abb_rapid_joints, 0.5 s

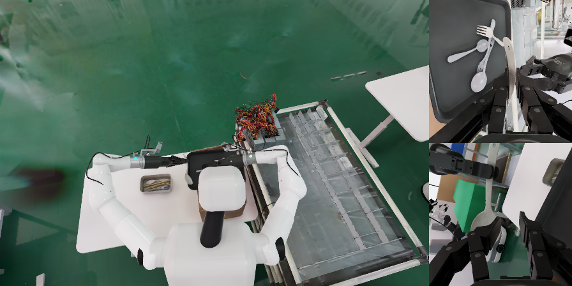R joints 96 -58 -64 37 -39 -86 64, 450 34 433, 2 95 -32, 37 -30 -88, 24. L joints -112 42 100 -28 17 93 -75, 480 129 445, 21 -88 -43, -1 -44 90, 7. Camera -107 -27 1581, 52 0 -85, -3 -100 -2
T_ROB_R: MoveAbsJ [95.6,-57.9,-64.5,36.7,-39.5,-85.8,64.3], vmax, fine, tool0;
T_ROB_R: g_MoveTo 23.6;
T_ROB_L: MoveAbsJ [-112.3,42.2,100.2,-28.0,16.6,92.6,-74.5], vmax, fine, tool0;
T_ROB_L: g_MoveTo 7.4;

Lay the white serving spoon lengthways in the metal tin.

T_ROB_R: MoveAbsJ [105.4,-60.4,-69.0,31.3,-47.1,-90.5,59.4], vmax, fine, tool0;
T_ROB_R: g_MoveTo 28.2;
T_ROB_L: MoveAbsJ [-122.4,39.2,104.1,-30.6,26.2,91.6,-70.0], vmax, fine, tool0;
T_ROB_L: g_MoveTo 0.0;
